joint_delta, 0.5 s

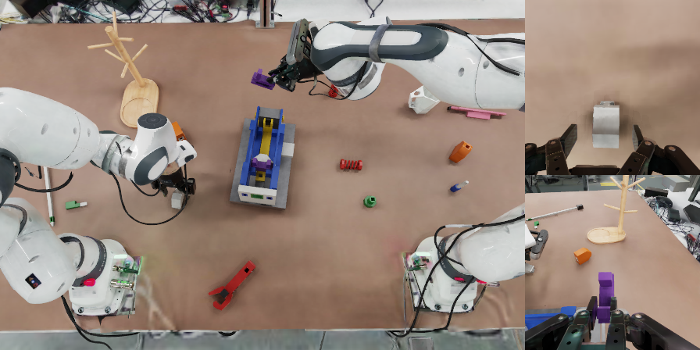R joints 18 12 27 -118 66 161 -95, 495 -10 282, 19 71 -68, 98 -20 7, 17. L joints -48 4 4 -160 -18 151 -19, 210 311 31, -26 6 -96, -14 -99 -3, 70. Camera -86 22 1039, 34 0 -94, -1 -100 0

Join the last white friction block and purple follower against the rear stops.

R500500500500500500500483 L501501496494465505527483
